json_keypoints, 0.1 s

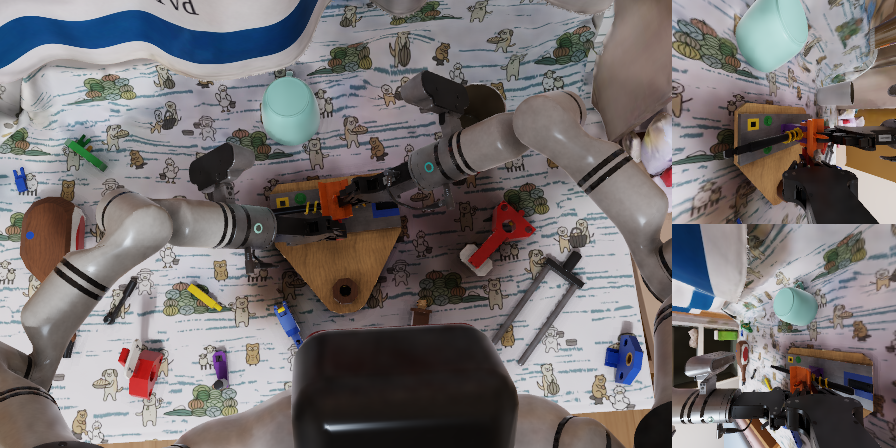R 321 -6 94, -7 69 -72, 5 -72 -69, 13. L 276 18 80, 4 -71 -71, 4 -71 71, 12. Camera 109 28 964, 20 -1 -98, -7 -100 0
{"right": {"points": [329.8, -89.3, 180.7, 320.6, 5.4, 105.7, 322.1, -18.0, 83.1]}, "left": {"points": [271.7, 102.8, 164.5, 276.9, 6.7, 91.0, 275.5, 29.5, 68.3]}}

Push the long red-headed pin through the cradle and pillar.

{"right": {"points": [330.4, -88.3, 181.4, 321.5, 6.2, 106.3, 323.1, -16.7, 84.1]}, "left": {"points": [275.6, 102.8, 165.4, 281.5, 11.1, 87.6, 280.6, 25.2, 73.4]}}
